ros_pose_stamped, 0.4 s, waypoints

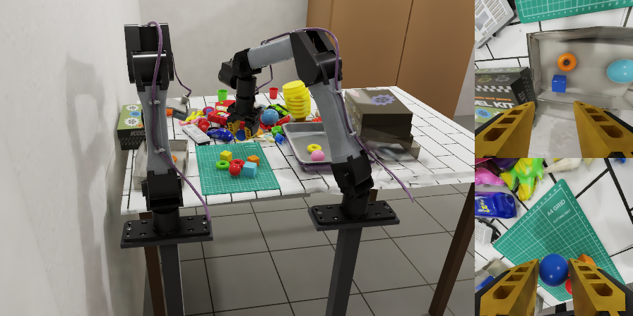R 358 0 76, 9 6 -99, -58 -81 -10, 36. L 358 263 111, 16 2 -99, -99 4 -16, 51. Camera -756 165 603, 87 -12 -48, -13 -99 0
right_pose: {position: {x: 0.3578, y: 0.0001, z: 0.0760}, orientation: {x: -0.950, y: 0.307, z: -0.033, w: 0.041}}
right_gripper: {position: 0.0362}
left_pose: {position: {x: 0.3584, y: 0.2631, z: 0.1109}, orientation: {x: -0.691, y: 0.718, z: -0.048, w: 0.066}}
left_gripper: {position: 0.0506}

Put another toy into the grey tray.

right_pose: {position: {x: 0.4106, y: -0.1531, z: 0.0985}, orientation: {x: -0.876, y: 0.483, z: 0.000, w: 0.001}}
right_gripper: {position: 0.0000}
left_pose: {position: {x: 0.2806, y: 0.1290, z: 0.1139}, orientation: {x: -0.750, y: 0.661, z: 0.002, w: 0.000}}
left_gripper: {position: 0.0515}
